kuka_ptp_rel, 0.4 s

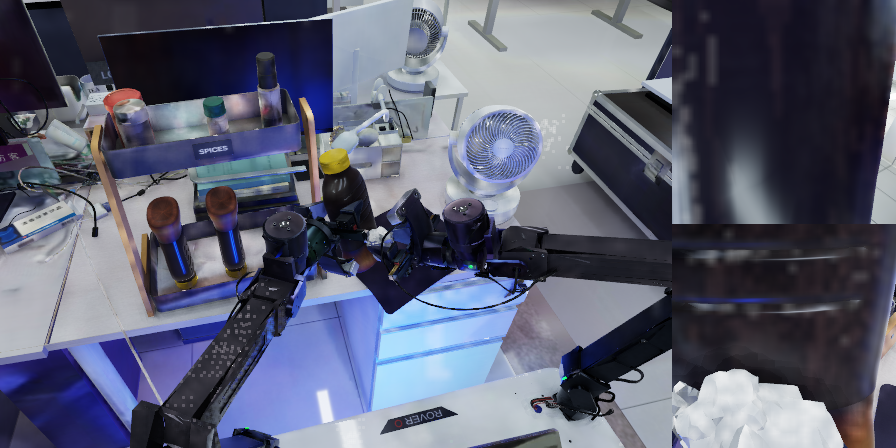R joints 55 72 58 -6 12 4, 265 19 267, 68 64 -35, 69 -73 1, 44. L joints -31 62 48 15 14 163, 311 74 330, 70 -72 -1, 68 66 -32, 56. Camera -286 236 867, 71 -17 -69, -24 -97 0

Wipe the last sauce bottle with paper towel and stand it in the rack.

R: PTP_REL {A1 0.32, A2 -2.39, A3 -9.06, A4 6.93, A5 0.37, A6 0.07}
R: GRIP(0.0)
L: PTP_REL {A1 -0.03, A2 -0.03, A3 0.18, A4 -0.36, A5 -0.09, A6 -0.01}
L: GRIP(15.7)
